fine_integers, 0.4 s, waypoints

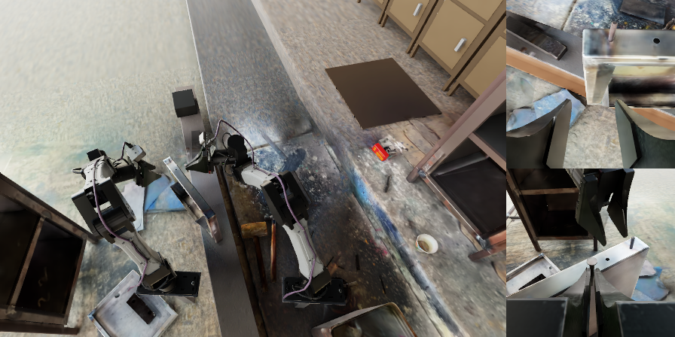R 366 209 575, -20 98 6, 98 20 -5, 4. L 379 357 513, 61 -69 -38, -74 -67 2, 47. Camera -157 -48 1362, 56 2 -83, 5 -100 0
36626,20887,57547,-10475,-12201,-10491,423,37919,35691,51340,20851,-9130,13886,4675

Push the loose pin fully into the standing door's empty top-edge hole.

36823,21028,58324,-10332,-12111,-10871,0,37920,35692,51340,20851,-9134,13888,4566
